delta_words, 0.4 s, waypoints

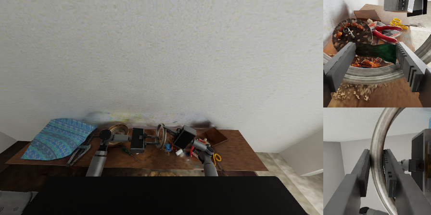R 16 469 358, -90 -30 31, -33 94 -6, 13. L -33 577 339, 94 32 13, 16 -4 -99, 42. Base. Camera 753, 0 64 77, 100 0 0

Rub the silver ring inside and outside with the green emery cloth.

R right 0 tipaway 0 close 13 L left 4 down 1 away 24 tipaway 22 cw 9 tipleft 3 close 6 B500500500
